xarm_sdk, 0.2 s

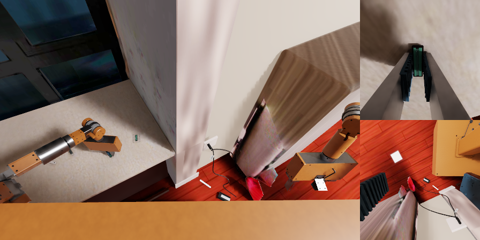R 228 -429 254, -24 1 -97, -1 100 1, 88. L 477 386 13, 0 0 -100, -9 -100 0, 12. Base. Camera 60 1 885, 59 0 -81, -1 -100 -1
right.set_servo_cartesian([227.6, -428.9, 254.0, 179.6, -13.8, -179.4])
right.set_gripper_position(850)
left.set_servo_cartesian([476.6, 386.3, 13.5, -179.9, -0.1, -5.0])
left.set_gripper_position(112)
base.move(0.0, 0.0, 0.0)

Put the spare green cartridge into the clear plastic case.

right.set_servo_cartesian([227.8, -428.8, 254.0, 179.6, -13.8, -179.3])
left.set_servo_cartesian([474.1, 385.8, 23.7, -179.9, 0.1, -5.1])
left.set_gripper_position(37)
